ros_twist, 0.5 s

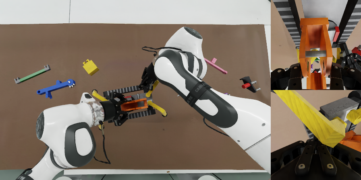R 561 -31 59, -38 44 -81, -91 -3 42, 0. L 462 24 126, 14 -64 -75, 99 17 4, 40. Camera 462 0 748, 11 0 -99, 0 -100 0

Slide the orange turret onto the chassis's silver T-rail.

right_twist: {linear: {x: 0.000, y: 0.000, z: 0.000}, angular: {x: 0.00, y: 0.00, z: 0.00}}
right_gripper: {position: 0.000}
left_twist: {linear: {x: 0.018, y: 0.005, z: 0.000}, angular: {x: -0.02, y: -0.04, z: -0.02}}
left_gripper: {position: 0.000}
